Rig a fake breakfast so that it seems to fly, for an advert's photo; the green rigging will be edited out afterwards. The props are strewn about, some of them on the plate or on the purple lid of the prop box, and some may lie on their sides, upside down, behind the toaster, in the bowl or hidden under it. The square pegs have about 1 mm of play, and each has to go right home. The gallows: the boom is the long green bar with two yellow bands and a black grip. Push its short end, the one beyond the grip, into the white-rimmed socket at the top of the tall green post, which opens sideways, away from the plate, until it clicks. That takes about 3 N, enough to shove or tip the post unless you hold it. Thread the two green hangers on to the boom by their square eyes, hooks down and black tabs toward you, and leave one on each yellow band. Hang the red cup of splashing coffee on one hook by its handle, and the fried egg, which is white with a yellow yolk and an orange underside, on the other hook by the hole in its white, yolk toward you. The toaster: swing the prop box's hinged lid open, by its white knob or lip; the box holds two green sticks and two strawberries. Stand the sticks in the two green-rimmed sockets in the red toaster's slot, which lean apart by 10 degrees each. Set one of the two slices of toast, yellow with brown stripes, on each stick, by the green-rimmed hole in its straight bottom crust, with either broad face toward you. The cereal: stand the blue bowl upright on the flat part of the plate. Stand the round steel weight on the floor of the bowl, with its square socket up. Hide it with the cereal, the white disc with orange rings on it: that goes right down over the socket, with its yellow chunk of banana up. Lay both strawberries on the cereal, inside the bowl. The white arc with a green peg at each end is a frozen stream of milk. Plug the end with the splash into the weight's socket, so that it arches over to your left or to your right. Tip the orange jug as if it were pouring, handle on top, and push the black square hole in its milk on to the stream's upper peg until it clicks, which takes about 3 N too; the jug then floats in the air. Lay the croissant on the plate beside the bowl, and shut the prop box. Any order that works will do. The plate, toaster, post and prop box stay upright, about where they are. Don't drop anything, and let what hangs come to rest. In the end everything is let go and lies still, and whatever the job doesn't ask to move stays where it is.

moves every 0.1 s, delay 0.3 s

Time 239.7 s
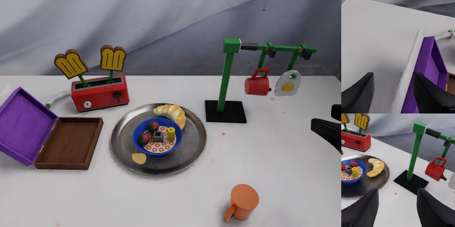C543 R559564316452533582584490553041 L387580343470556577594505533042

L513514485507507499500
L509513496505505501500
L501518503503501503500
L495526506501499503500
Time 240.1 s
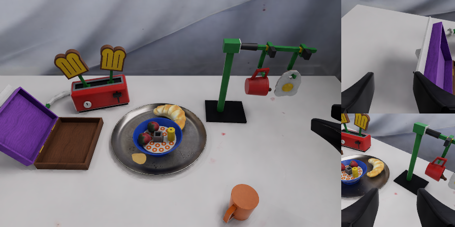C543 R559564316452533582584490553041 L385583328475546585596500528042

L494519504501498503500
L498508503
L501501503
L502500502
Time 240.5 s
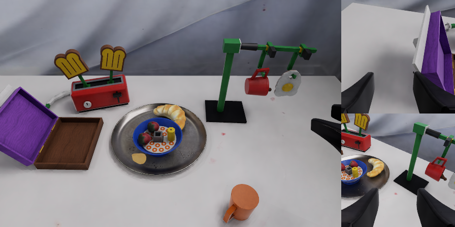C543 R559564316452533582584490553041 L385591328475544586596502527042

L502500502
L502500501
L502500501
hold
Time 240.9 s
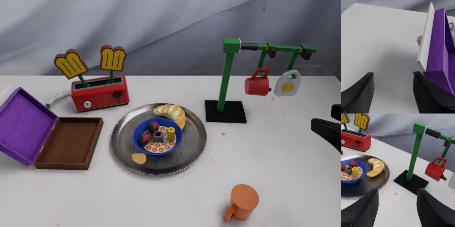C543 R559564316452533582584490553041 L385591328475543587596502527042

hold
hold
hold
L497504512500500500460
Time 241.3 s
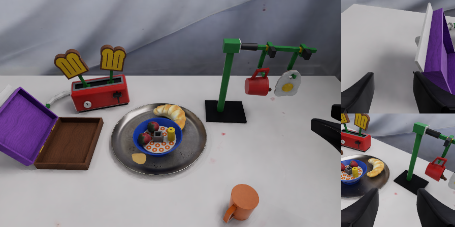C543 R559564316452533582584490553041 L385591328475542587596502527042

L495509524500500500460
L494508527501500500474
L494503525502500501493
L496498516
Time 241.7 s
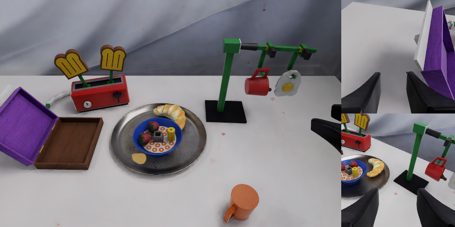C543 R559564316452533582584490553041 L385594331476544586597501526008

L498495510
L505490506503501502500
L511486504503502502500
L523477502505504503500
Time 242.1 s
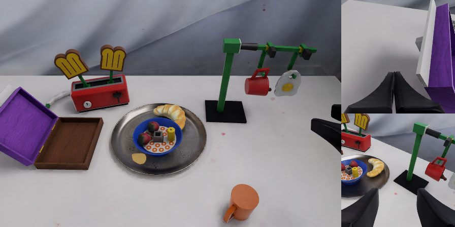C543 R559564316452533582584490553041 L384596336476544587597501526000

L532471499506506503500
L540471499506508503500
L544473499506510503500
L546479499505512503500
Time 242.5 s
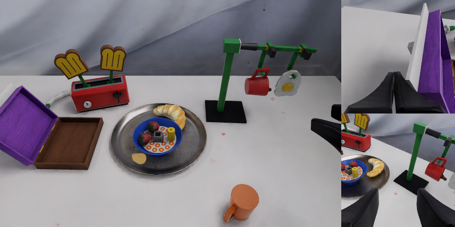C543 R559564316452533582584490553041 L391591337479540589597502523000

L548483498505513502500
L549490498503514502500
L550494497502514501500
L550500498500515501500
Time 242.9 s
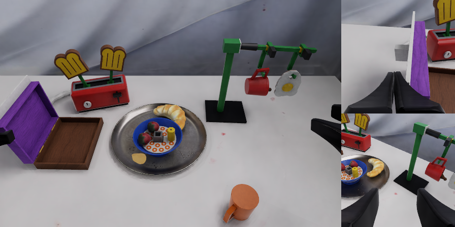C543 R559564316452533582584490553041 L406585337490534594599503510000

L549505498499515500500
L547511498497515500500
L545517499495515500500
L542525499493514500500
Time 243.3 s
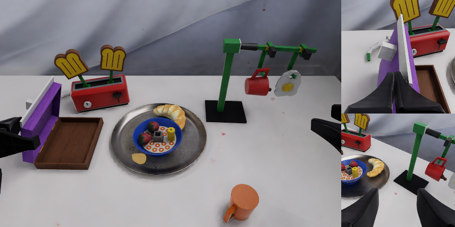C543 R559564316452533582584490553041 L423585336505534594600504493000

L540530499491513500500
L535532499491512501500
L531532500491511502500
L524529502492509502500
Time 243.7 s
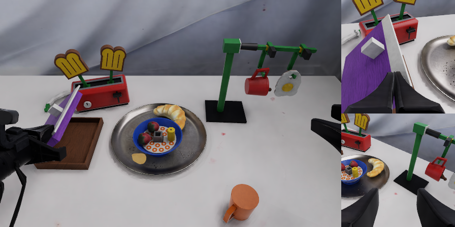C543 R559564316452533582584490553041 L435591336518540590598502479000

L520527503492507501500
L515524503494506501500
L512521503495505501500
L509515503497504501500
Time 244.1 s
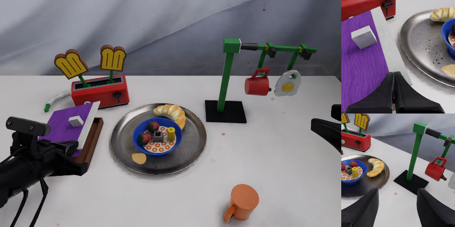C543 R559564316452533582584490553041 L445605335527552581595500468000

L507510503498503501500
L505503503
L504501502
L502496498
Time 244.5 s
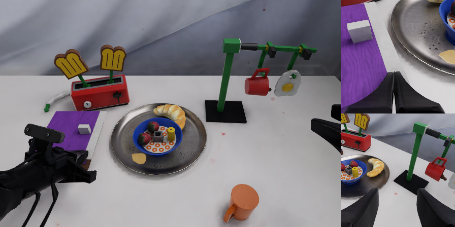C543 R559564316452533582584490553041 L447611335529556577594499465000

L500489496499502500500
L500491496
L499494497
L498497499
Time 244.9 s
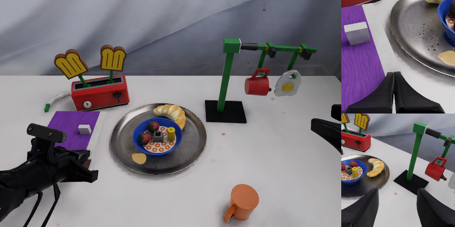C543 R559564316452533582584490553041 L448610335530556577593499464000

L498498499
L498498499
L498498499
L499498499
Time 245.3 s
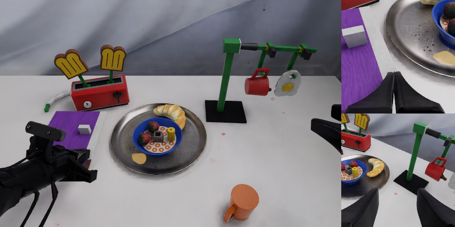C543 R559564316452533582584490553041 L448609334532556576593498463000

L499499500
hold
hold
hold
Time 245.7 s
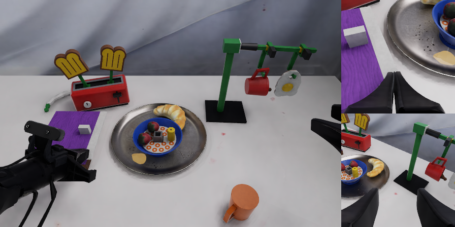C543 R559564316452533582584490553041 L448609334531557576593499463000

hold
L498490496500500500528
L496482492500500500528
L495483493500499500518
L494489496
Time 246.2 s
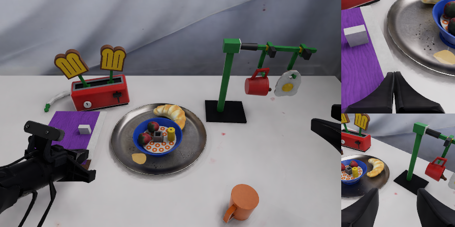C543 R559564316452533582584490553041 L448609334531557576593499463005

L491495503498497501500
L489497508498496502500
L477496531497491505500
L465493550497486508500
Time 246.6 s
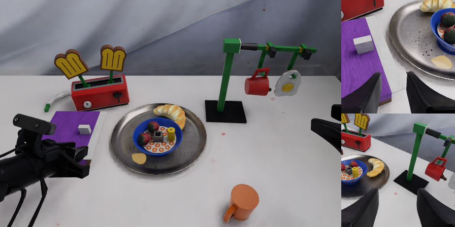C543 R559564316452533582584490553041 L446603333531556577593499464027

L455495562495482508500
L449498563492481507500
L446500561489480505500
L444500558487480503500
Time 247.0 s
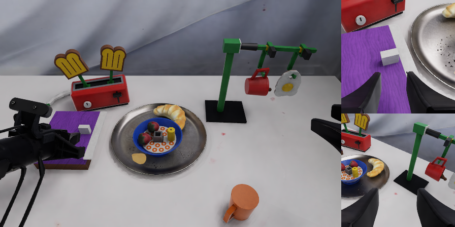C543 R559564316452533582584490553041 L436600346516560578597505476027

L443503556485481499500
L444506554483482496500
L451517548483487490500
L457526543483489487500
